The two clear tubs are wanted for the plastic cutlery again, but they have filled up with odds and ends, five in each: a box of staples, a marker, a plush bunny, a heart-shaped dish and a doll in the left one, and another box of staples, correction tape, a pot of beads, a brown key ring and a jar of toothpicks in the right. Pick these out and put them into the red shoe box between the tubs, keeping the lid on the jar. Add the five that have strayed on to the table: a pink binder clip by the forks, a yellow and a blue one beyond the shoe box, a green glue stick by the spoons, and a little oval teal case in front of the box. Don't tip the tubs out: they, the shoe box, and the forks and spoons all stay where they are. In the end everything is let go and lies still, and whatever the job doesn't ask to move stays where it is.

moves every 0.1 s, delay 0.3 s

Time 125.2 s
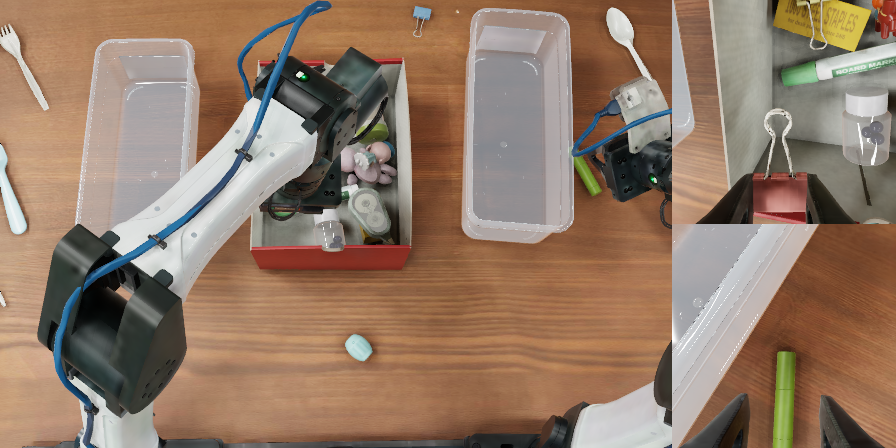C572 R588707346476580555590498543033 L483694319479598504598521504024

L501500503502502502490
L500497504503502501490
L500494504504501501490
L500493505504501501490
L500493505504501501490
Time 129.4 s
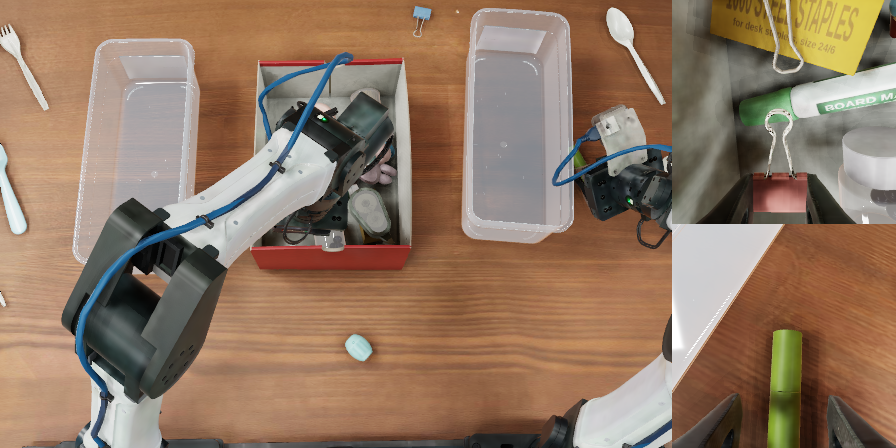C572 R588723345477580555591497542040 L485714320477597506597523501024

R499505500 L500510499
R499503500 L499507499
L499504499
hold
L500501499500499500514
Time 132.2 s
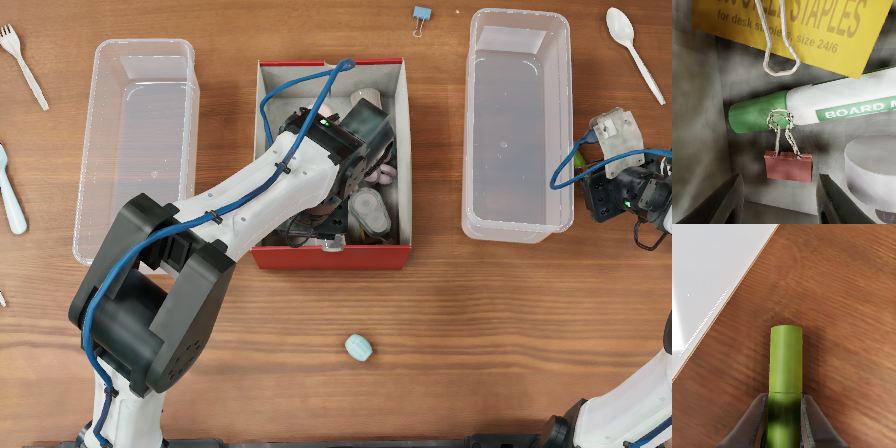C572 R588725345476580555591497542014 L485716320476597506597524501036

R506432514508500496490 L505431488511522493500
R507421515510500495490 L505447481510523494500
R507423516510500495490 L504462478508521496500
R504433511508500496490 L505471478506519497500
R503438508507500497490 L507477481506517496500
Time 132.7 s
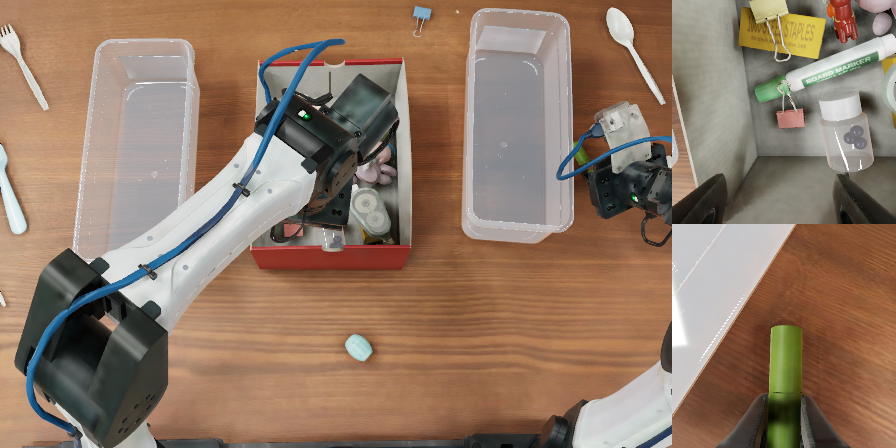C572 R588717345476580555591498542014 L487695318486597519598517489052

R502436507507501497490 L507480483507516495500
R502434508507501496490 L507482482506514495500
R499433508507501497490 L506484484505512495500
R496434507507501497490 L506486486505510495500
R493436506507502497490 L505488488504509495500
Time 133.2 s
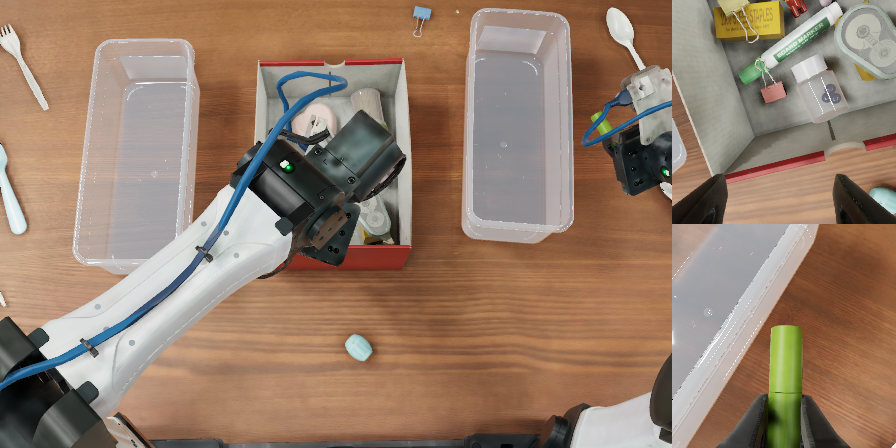C572 R588700345477580556591497542014 L489689311493596526595515471052

R480447505506502498490 L506488486504510495500
R470458503504503499490 L507488485504511494500
R462472503502503500490 L508488483504511494500
R462479504502504500490 L508488483504511494500
R462484506502505500490 L508489482504511494500
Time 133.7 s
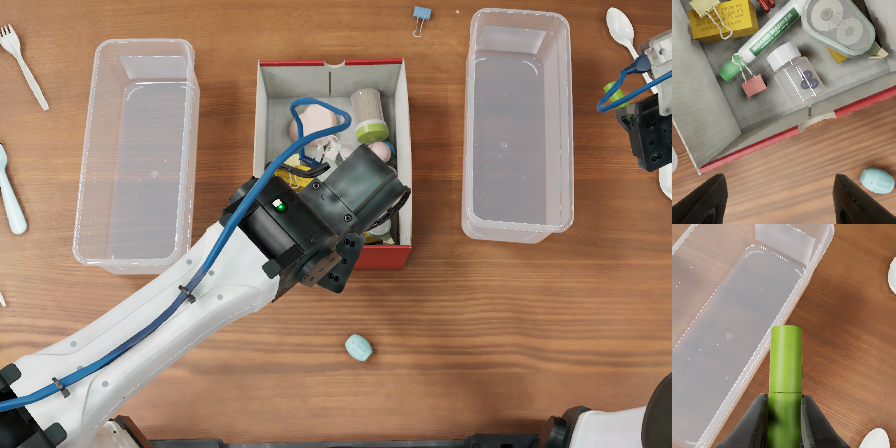C572 R584681346477579557590496543014 L492688304500595531591512460052

R462487507502506500490 L507489482504511494500
R464492509501507501490 L507490482504511494500
R466493512500507501490 L508490483504511494500
R467491512501507501490 L508492483503511494500
R465488514502507501490 L508492483503511493500
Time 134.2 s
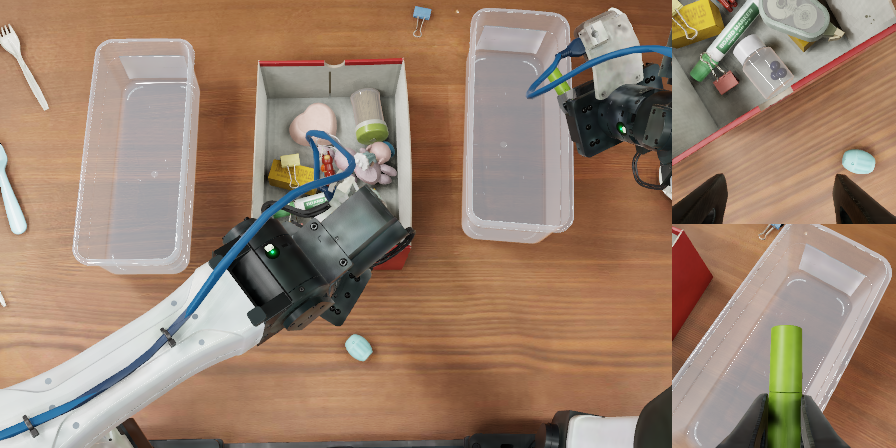C572 R567678348475579557590497544014 L495688298508594533586510450052

R464486514503507501490 L508494483503511493500
R463484515504507501490 L508494482503512493500
R463483516504507501490 L507496483503512494500
R462483516504507501490 L507497483503511494500
R462483516504507501490 L507500484503511494500
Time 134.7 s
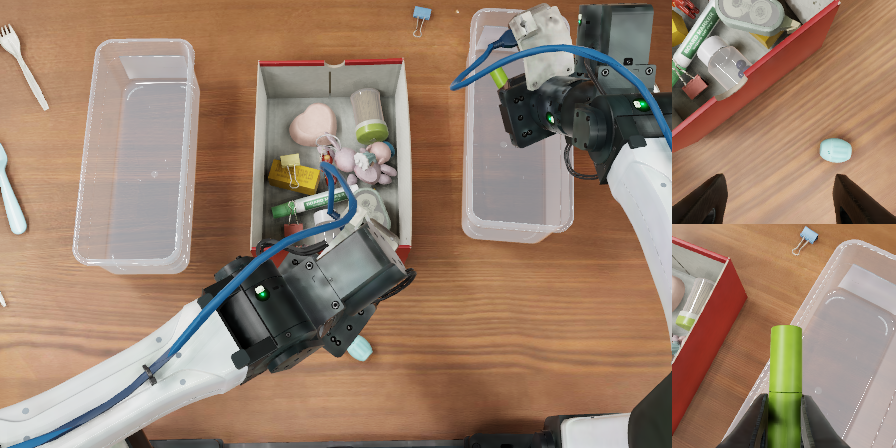C572 R551679351475579555591499542014 L498688292517592534580507441052

R462482515505507501490 L507501486502511494500
R462482516505507501490 L505503487502510495500
R461482516505508501490 L506504488502510495500
R461482516505508501490 L505505489501509496500
R461483515504507501490 L504506491501509496500
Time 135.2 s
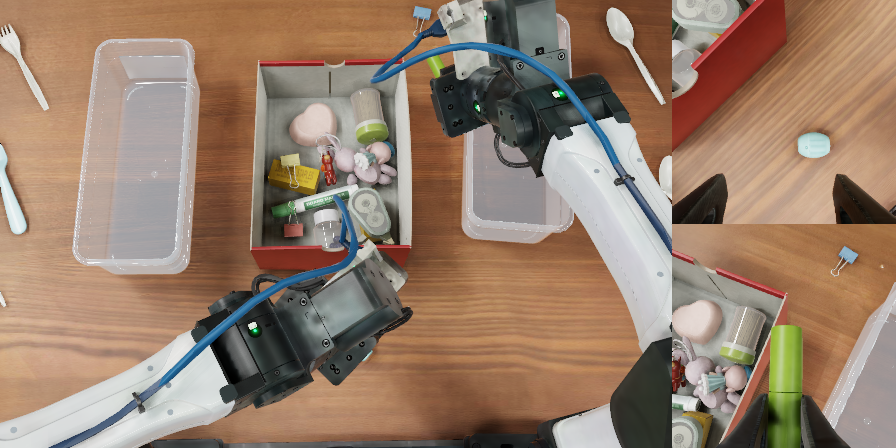C572 R531679354475580555591500541014 L501692286527590534573504431052

R461482515504507501490 L504507492501508496500
R461483513504507501490 L503507492501508497500
R461488512504507501490 L503507493501508497500
R462492511503507501490 L504508494501508497500
R471505508502506500490 L503508495501507497500
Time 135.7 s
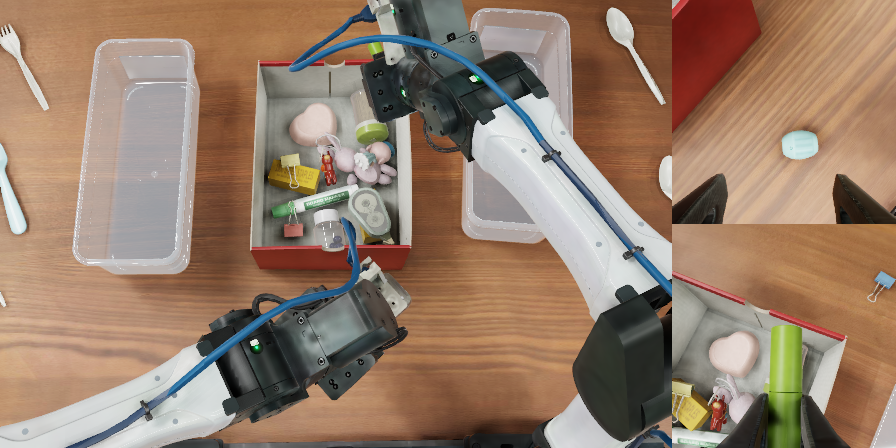C572 R513679357476579556592500539014 L503699283531590532567503426052

R479515505501506499490 L502508496501506497500
R489508505502505500490 L501504497500505498500
R493511504502505500490 L501502498500505498500
R495514503502504500490 L502501499501504498500
R496520500501503498490 L501502500501504498500
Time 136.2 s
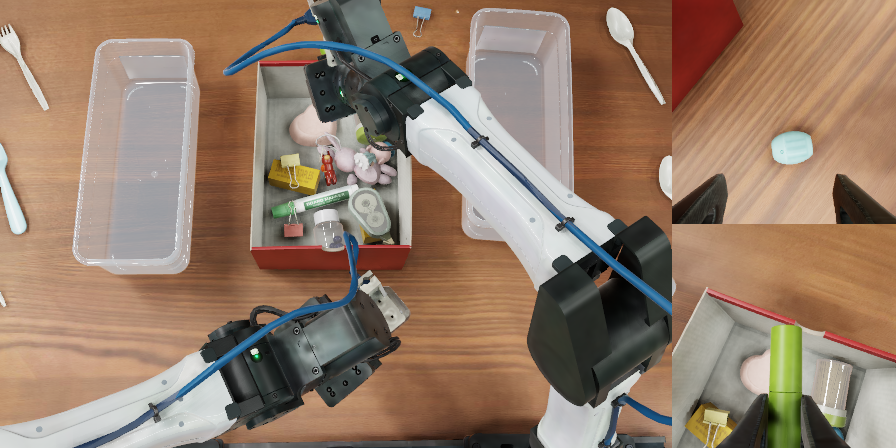C572 R500684359478580555593501537014 L503704282535589531563502423052

R497520498500503498490 L501501500501503499500
R498515499500503498490 L501499501500503499500
R499510501501503499490 L501499501
R499509501502502499490
R499509500502502499490 L501499501
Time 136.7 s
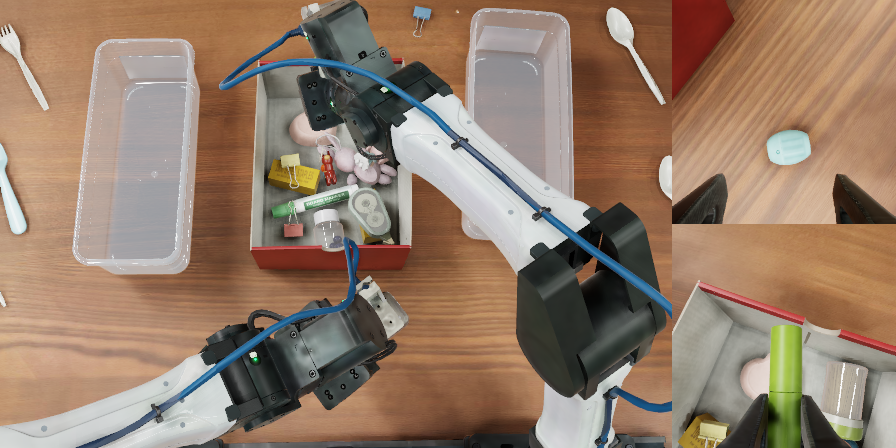C572 R498691360479580556594501535014 L503707281536588530561501421052

R500509500501502498490
R500509500501502498490 L501499501
R499506501501502498490 L501498501
R499505500501502498490 L501498501
R499503501502502499490 L501498501
